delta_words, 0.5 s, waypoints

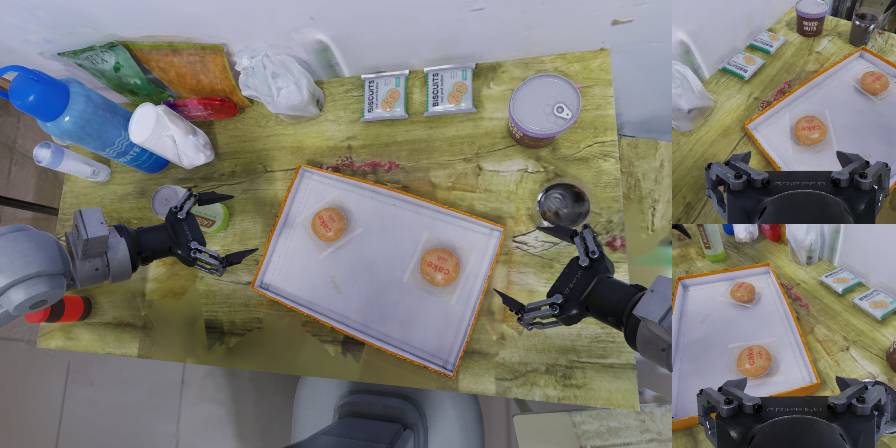R 86 599 54, -56 72 41, 59 0 81, 101. L -319 572 123, 58 75 32, 48 0 -88, 101. Camera 719, -27 94 18, 96 28 0

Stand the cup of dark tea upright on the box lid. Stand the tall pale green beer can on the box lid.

R right 110 down 7 away 32 tipaway 5 cw 5 tipleft 6 open 1 L left 126 up 50 away 10 tipaway 4 cw 4 tipright 9 open 1
